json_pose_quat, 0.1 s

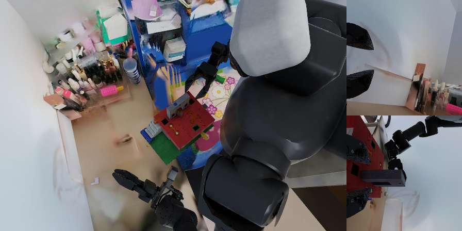R 255 -93 128, 7 100 1, 100 -7 -1, 47. L 340 343 135, 96 4 26, 27 -28 -92, 39. Camera 111 304 1000, 17 -30 -94, -86 -51 0
{"right": {"position": [0.255, -0.093, 0.128], "rotation": [0.486, -0.516, -0.480, -0.517], "gripper": 0.047}, "left": {"position": [0.340, 0.343, 0.135], "rotation": [0.487, -0.496, 0.349, -0.628], "gripper": 0.039}}

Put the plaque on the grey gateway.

{"right": {"gripper": 0.048}, "left": {"position": [0.313, 0.390, 0.115], "rotation": [0.457, -0.595, 0.256, -0.610], "gripper": 0.040}}
